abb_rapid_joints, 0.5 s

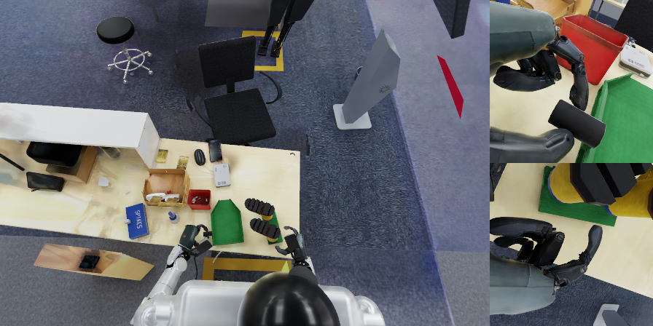R joints 18 -8 28 -105 12 -19 6, 288 -140 135, 41 80 -43, 89 -46 -1, 66, tips 23 80 132, 2 173 141, -23 94 76, -48 99 82, -69 120 74. L joints 4 19 -21 -68 -24 15 -29, 323 206 61, 27 -74 -62, -95 -8 -31, 21, tips 20 -65 80, 9 -133 136, -18 -101 65, -33 -120 76, -54 -128 64. Camera 46 55 1357, 45 -2 -89, -1 -100 2
T_ROB_R: MoveAbsJ [17.6,-8.0,28.4,-104.9,12.3,-18.6,6.3], vmax, fine, tool0;
T_ROB_R: g_MoveTo 65.9;
T_ROB_R: Set_thumb [23.2,80.2,131.9];
T_ROB_R: Set_index [1.6,173.1,141.3];
T_ROB_R: Set_middle [-22.6,93.7,76.0];
T_ROB_R: Set_ring [-47.5,98.5,82.3];
T_ROB_R: Set_little [-69.0,120.2,73.9];
T_ROB_L: MoveAbsJ [3.5,18.8,-20.6,-68.2,-24.4,15.1,-29.1], vmax, fine, tool0;
T_ROB_L: g_MoveTo 21.3;
T_ROB_L: Set_thumb [20.1,-65.0,80.3];
T_ROB_L: Set_index [8.8,-132.8,136.3];
T_ROB_L: Set_middle [-17.9,-101.5,65.2];
T_ROB_L: Set_ring [-32.9,-119.9,75.7];
T_ROB_L: Set_little [-54.1,-128.0,64.0];

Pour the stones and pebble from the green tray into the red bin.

T_ROB_R: g_MoveTo 70.0;
T_ROB_R: Set_index [1.6,172.9,141.3];
T_ROB_R: Set_middle [-22.6,93.7,75.9];
T_ROB_R: Set_ring [-47.5,98.5,82.1];
T_ROB_L: MoveAbsJ [-1.9,16.0,-21.1,-52.7,-20.4,17.3,-41.9], vmax, fine, tool0;
T_ROB_L: g_MoveTo 0.0;
T_ROB_L: Set_index [8.8,-133.2,136.5];
T_ROB_L: Set_middle [-17.9,-101.4,65.3];
